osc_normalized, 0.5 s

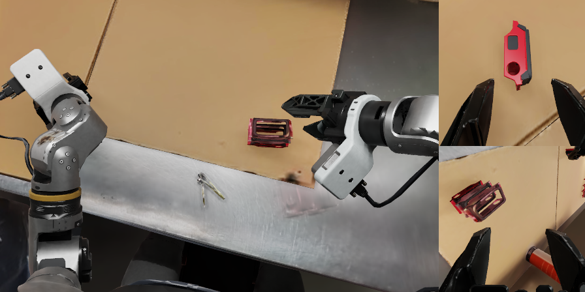R 292 -64 162, 15 67 -73, 21 70 68, 49. L 302 318 35, 45 60 -66, 80 -61 -1, 48. Camera 103 4 721, 23 5 -97, 21 -98 0

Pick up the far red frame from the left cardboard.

[0.000, 0.000, 0.000, 0.000, 0.000, 0.000, -0.21, 0.039, 0.063, -0.061, 0.006, 0.003, 0.008, 0.69]
